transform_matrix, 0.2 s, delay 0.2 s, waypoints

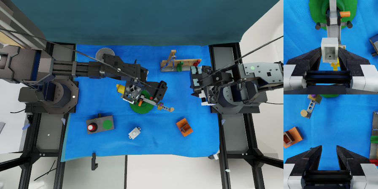R -13 -211 202, -1 34 -94, 100 5 0, 28. L 1 39 166, 1 2 -100, -91 42 0, 29. Camera -167 21 772, 23 -2 -97, 0 -100 2
right matrix: -0.045 0.999 -0.014 -0.013 0.938 0.047 0.343 -0.211 0.343 0.002 -0.939 0.202; gripper: 0.028
left matrix: -0.424 -0.906 0.005 0.001 -0.906 0.424 0.018 0.039 -0.019 0.003 -1.000 0.166; gripper: 0.029

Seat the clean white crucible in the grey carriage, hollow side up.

right matrix: -0.042 0.999 -0.013 -0.013 0.938 0.044 0.343 -0.211 0.343 0.002 -0.939 0.203
left matrix: -0.422 -0.907 0.007 -0.005 -0.907 0.422 0.013 0.039 -0.015 0.000 -1.000 0.146; gripper: 0.019
